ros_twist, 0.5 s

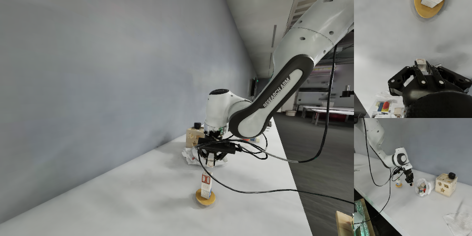R 529 27 69, 17 -20 -97, 83 55 3, 30. Camera 222 522 391, 73 -65 -19, -66 -75 2

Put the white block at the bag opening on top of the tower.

twist: {linear: {x: -0.041, y: 0.098, z: 0.085}, angular: {x: 0.00, y: 0.00, z: -0.21}}
gripper: {position: 0.000}
